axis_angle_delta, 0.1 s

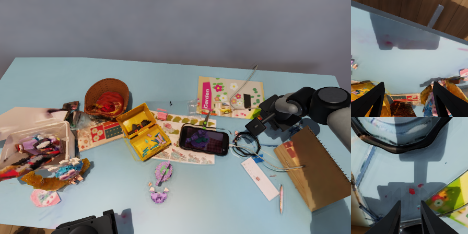R 567 -278 30, 6 -14 -99, 87 50 -1, 23. L 287 215 100, 34 8 -94, -25 97 0, 58. Camera 277 49 597, 49 -2 -87, -2 -100 1

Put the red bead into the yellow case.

right position: 0.0 0.2 -0.7; rotation: 0.92 -0.40 -0.05 0.9; gripper: 2.4
left position: 0.0 0.0 0.0; gripper: 5.9
